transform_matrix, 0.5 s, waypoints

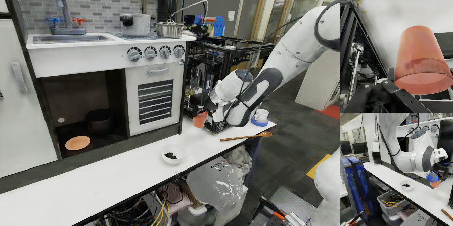R 619 -167 159, 61 -11 -79, 21 98 3, 75. Camera 84 522 626, 65 -59 -48, -65 -76 4
matrix: -0.766 0.205 0.609 0.619 0.178 0.978 -0.106 -0.167 -0.617 0.028 -0.786 0.159; gripper: 0.075

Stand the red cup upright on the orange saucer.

matrix: -0.788 0.197 0.584 0.607 0.162 0.980 -0.112 -0.162 -0.594 0.006 -0.804 0.158; gripper: 0.034
